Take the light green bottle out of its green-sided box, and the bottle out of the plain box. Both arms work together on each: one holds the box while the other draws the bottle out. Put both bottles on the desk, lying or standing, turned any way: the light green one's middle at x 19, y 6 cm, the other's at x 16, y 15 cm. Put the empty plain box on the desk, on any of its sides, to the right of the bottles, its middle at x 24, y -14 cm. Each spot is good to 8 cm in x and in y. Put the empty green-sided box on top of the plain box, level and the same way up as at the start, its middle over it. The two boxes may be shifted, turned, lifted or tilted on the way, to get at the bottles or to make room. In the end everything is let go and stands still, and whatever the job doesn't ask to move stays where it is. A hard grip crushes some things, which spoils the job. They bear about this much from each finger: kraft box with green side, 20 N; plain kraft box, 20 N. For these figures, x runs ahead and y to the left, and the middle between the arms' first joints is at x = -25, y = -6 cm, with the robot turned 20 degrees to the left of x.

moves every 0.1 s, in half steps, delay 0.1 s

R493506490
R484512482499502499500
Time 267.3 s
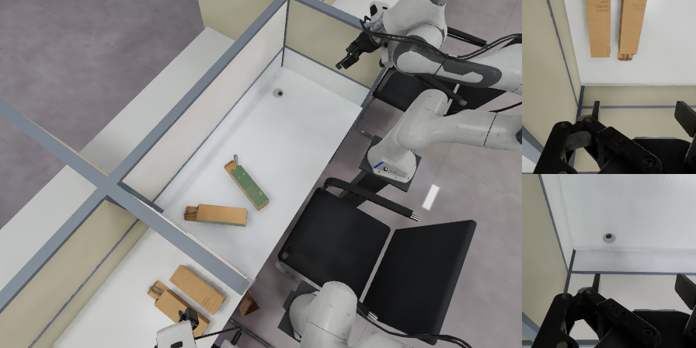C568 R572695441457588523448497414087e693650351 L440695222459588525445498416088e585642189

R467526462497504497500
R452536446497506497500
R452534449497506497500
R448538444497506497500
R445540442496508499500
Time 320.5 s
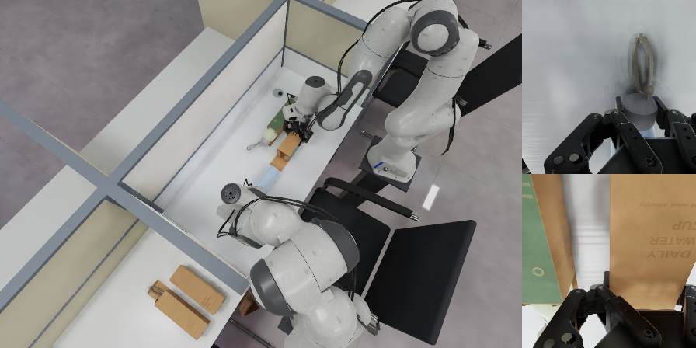C568 R536785403487597481582500443067e617635417 L485789328512598517418500557040e519637257

R496504493 L500492497
R497502494 L500492497
R496502496 L501494499
R496500499 L501494499
R496498501
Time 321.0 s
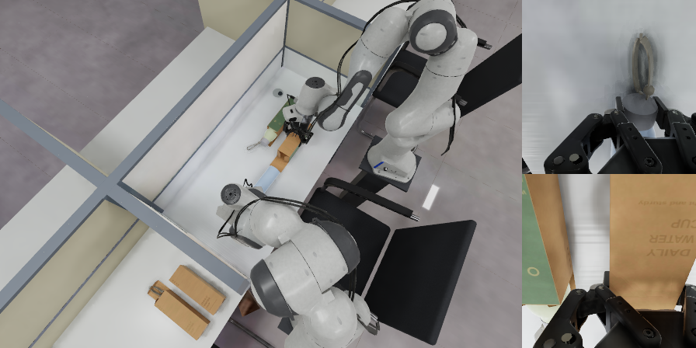C568 R536785402487597480582500443067e617636418 L484788328512598517418500557040e519637257

R496498501
R497498503
hold
hold
hold
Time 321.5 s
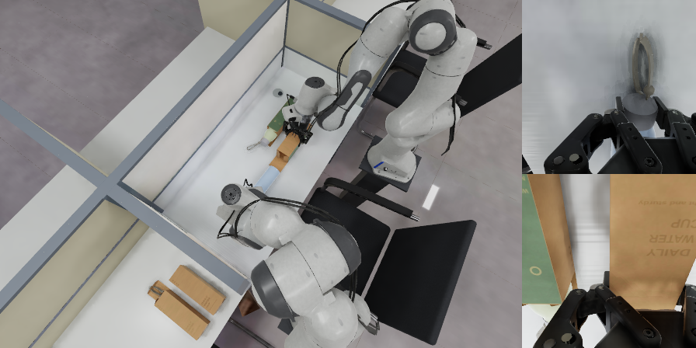C568 R536785403486597480582500443067e617636419 L484788328512598517418500557040e519637256

hold
R503500500500498500520 L501502501499500499518
R503500500500498500520 L501502501499500499518
R503500500500498500519 L501502501499500499518
R503500500500500500509 L501502501499500499511
hold
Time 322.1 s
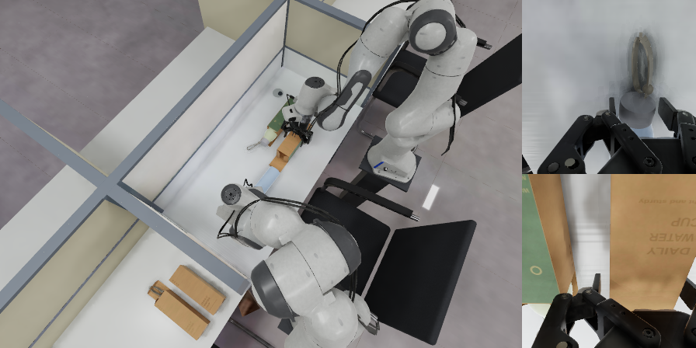C568 R536785403486597480582500443087e617636419 L484788328512598517418500557057e519637256

hold
hold
hold
hold
hold
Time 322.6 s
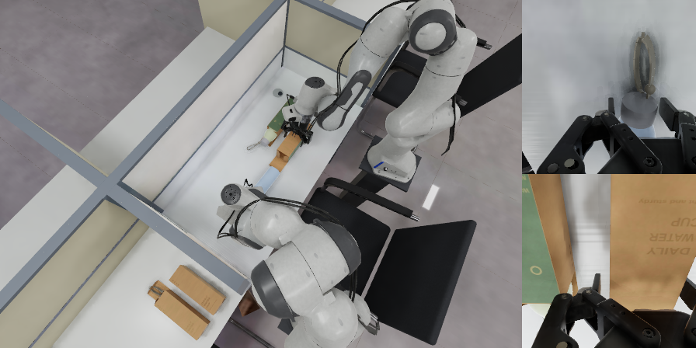C568 R536785403486597480582500443087e617636419 L485788328512598517418500557058e520637256

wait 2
R503486500 L499490499
R503472500 L499476499
R503442500 L499444499
R504418504 L497412497
R509406511 L499392496
R513408518507498496500 L501384493
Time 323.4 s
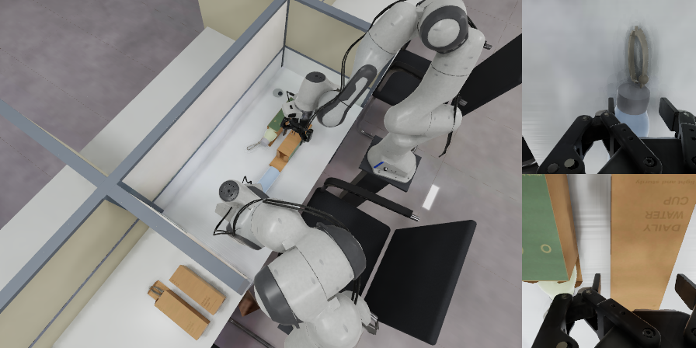C568 R534776401485596477582499442087e624633418 L484782329513598517418501557058e522634253

R513438538508498497500 L507408501
R505464555507498496500 L512436511
R497488575506498497500 L518470531497498503508
R485498591 L521494551497500503508
R475500595 L518508562499500501506
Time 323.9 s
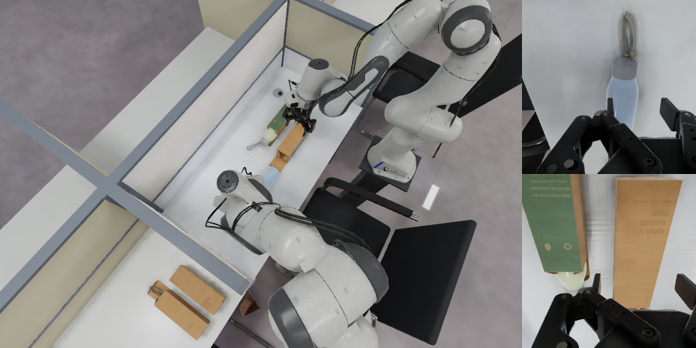C568 R536767408486597479582499442087e633630414 L485767333513598518418500557063e527630245

R469500598 L518516579
R467500598504498499500 L516522590
R465500597 L517526600
R470498574 L514524583
R472500564501496499500 L514524586
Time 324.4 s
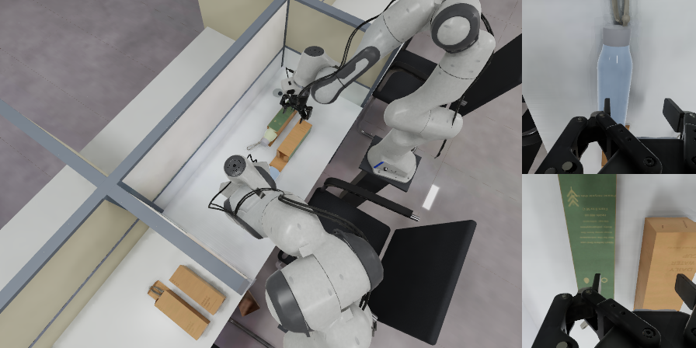C568 R534769426487598482581500441087e630632418 L490767346512598518418500557066e526632252

R474502558 L514524589
R474504564 L517524597
R477502550 L513522582
R480502539 L514524586
R482504527 L514524589
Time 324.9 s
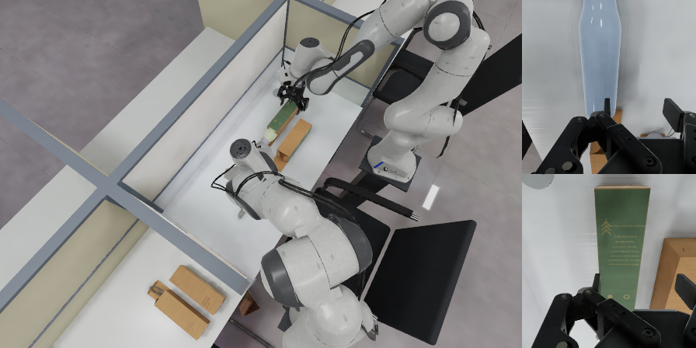C568 R531769437487598484581501441087e629634422 L493769360512598518418500557066e524638260

R484504526 L517524600
R485504519 L514522583
R488502513 L516524587
R487502507 L516526590
R490500504 L517526600
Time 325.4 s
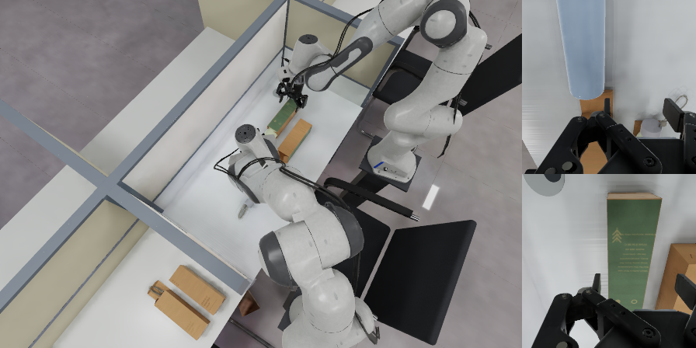C568 R530770441487598483581500441087e628636425 L497770374513598518418500557066e524644269

R490500504 L513524585
R493500504 L513526587
R493502504 L512526586
R494502503 L511524583
L510524579
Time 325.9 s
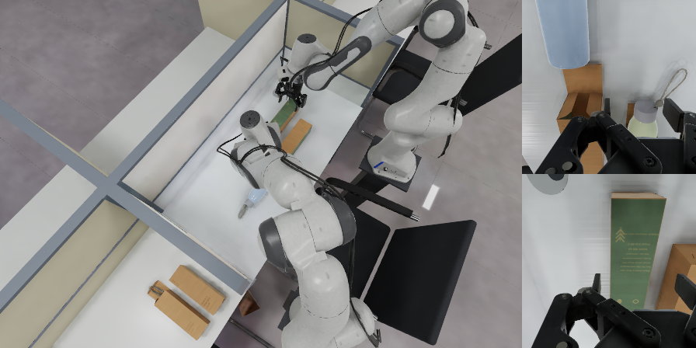C568 R529770441488598483582500443087e628637426 L500771388513598518418501557066e523651277

L505524558
L502522549
L501520542
L501518540
L501518537
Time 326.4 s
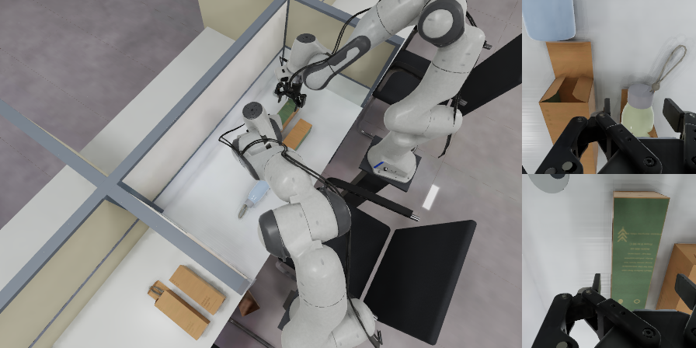C568 R529770441488598482582500443087e628637426 L502773397513598518418501557066e523658282

L501518534
L501518531
L500518525
L499518524
L500516523
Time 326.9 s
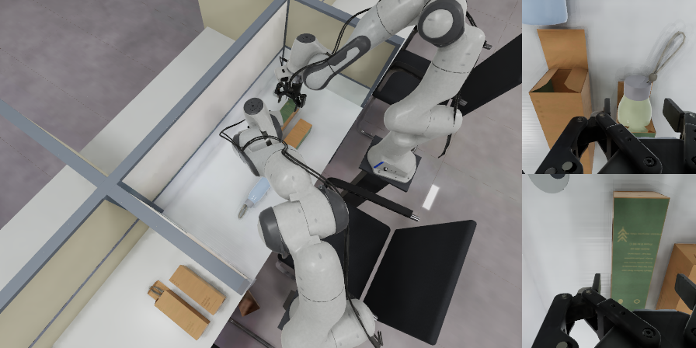C568 R529770441488598482582500443087e628637426 L503773401513598518418501557066e523661284

L499516518
L497516514
L496516510
L496514507
L496512507
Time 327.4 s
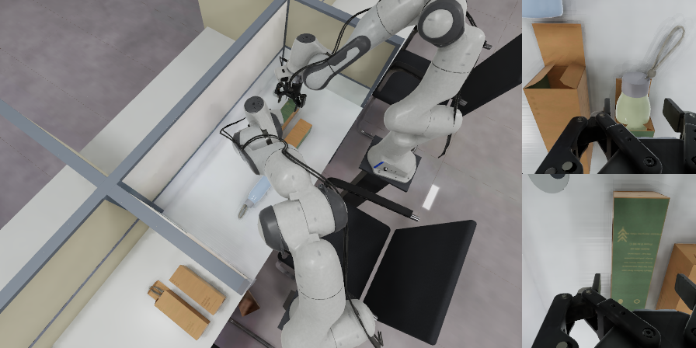C568 R529770441488598482582500443087e628637426 L503774403513598517418501557066e523663285

L500508506
L500504503
hold
hold
hold
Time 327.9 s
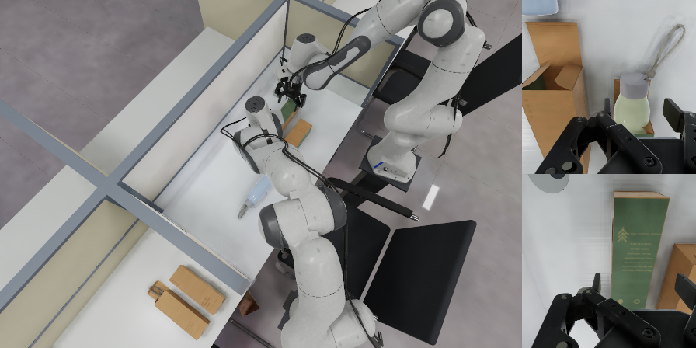C568 R529770441488598482582500443087e627637426 L503776404512598517418500557066e523665287

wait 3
R499502496 L500504497
R494504492 L497510497
R485508478 L497524497
R477514469 L496536496
R467522457501504499500 L494550497500502500500
R458528451 L493556502
R452530451 L493554507
R451532453 L492550511504504501500
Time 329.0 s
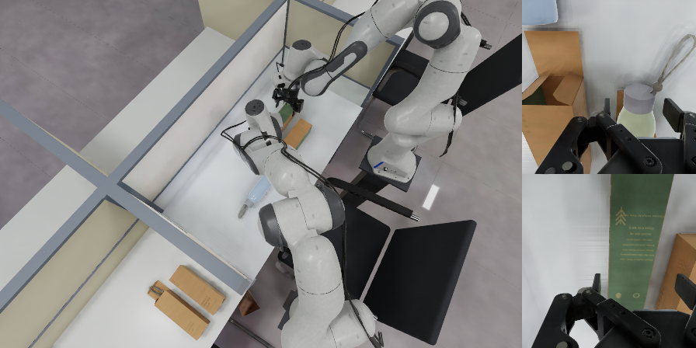C568 R525772435490598483583499444087e623638426 L503782402512598514418502557066e523667288

R457534464497506503500 L493538513507504501500
R463538472496506504500 L493528516507504501500
R471542484496506504500 L495516514507504501500
R479546491496504504500 L495510514507504501500
R483548495494504503500 L496504513507504501500
